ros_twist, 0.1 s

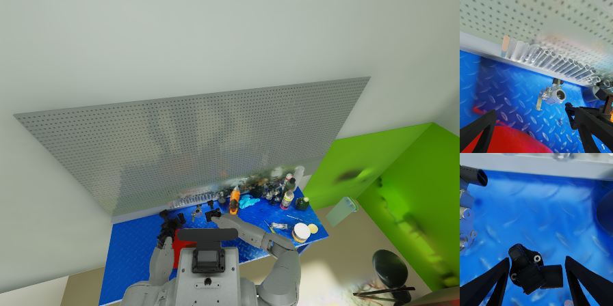R 571 48 21, 50 20 -84, 36 -93 -1, 63. L 452 258 211, 80 2 -60, 32 -86 40, 89. Camera -51 -47 1318, 70 -2 -72, -1 -100 2

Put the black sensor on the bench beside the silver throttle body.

right_twist: {linear: {x: 0.003, y: 0.002, z: -0.024}, angular: {x: 0.00, y: 0.00, z: 0.00}}
right_gripper: {position: 0.028}
left_twist: {linear: {x: 0.000, y: 0.000, z: 0.000}, angular: {x: 0.00, y: 0.00, z: 0.00}}
left_gripper: {position: 0.089}
